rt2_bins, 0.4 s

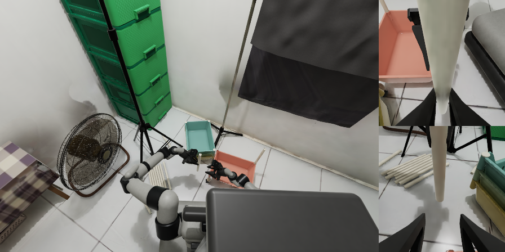R 378 -44 241, 30 83 -47, 94 -34 -1, 39. L 399 29 297, -29 -80 -53, -94 35 -1, 14. Camera -116 65 1346, 62 2 -78, 4 -100 0

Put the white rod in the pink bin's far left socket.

0 126 133 129 128 128 128 143 128 126 130 126 130 130 255
